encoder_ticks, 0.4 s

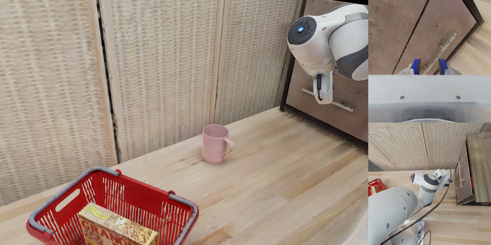R joints -14 -5 -19 -149 -96 141 60, 373 -321 237, 9 -79 -60, -52 47 -71, 35. Camera -77 514 566, 72 -47 -51, -55 -84 1
1891,1987,1832,352,954,3649,2736,35

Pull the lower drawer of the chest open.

1902,2116,1849,387,858,3574,3089,36
